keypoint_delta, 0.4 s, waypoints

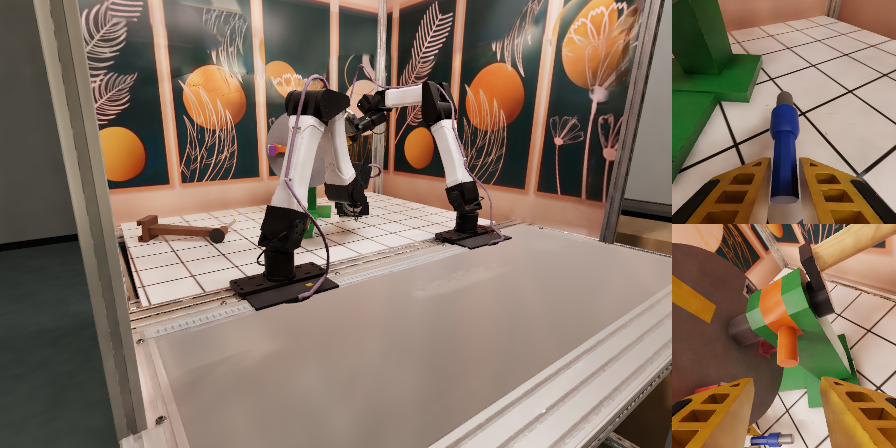R 4 52 1368, -87 43 -24, 1 50 86, 44. L 43 269 1158, -5 38 92, 100 -1 6, 16. Camera 328, 0 26 96, 100 0 0

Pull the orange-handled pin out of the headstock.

R500500500500502504500498496 L497513503486501498515501500
